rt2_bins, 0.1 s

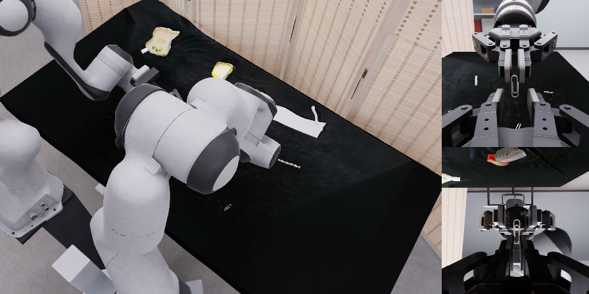R 438 -15 190, 0 98 -18, -100 0 0, 7. L 439 9 157, 0 -99 -17, -100 0 0, 27. Camera -70 -540 1130, 43 33 -84, 60 -80 0

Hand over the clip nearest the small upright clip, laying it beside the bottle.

0 128 128 128 128 128 128 255 129 127 128 127 128 128 181
